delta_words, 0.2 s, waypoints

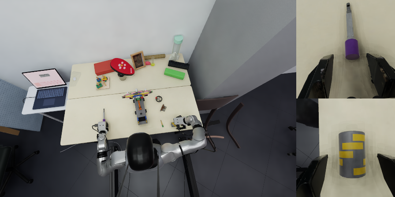R 207 962 169, -50 86 -6, -11 0 99, 66. L -380 973 181, -26 54 80, 96 24 15, 43. Camera 994, -2 93 38, 100 2 0

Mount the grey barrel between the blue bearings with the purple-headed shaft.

R left 4 down 9 near 1 tipaway 0 open 1 L right 1 down 4 away 7 tipaway 1 tipright 1 open 1
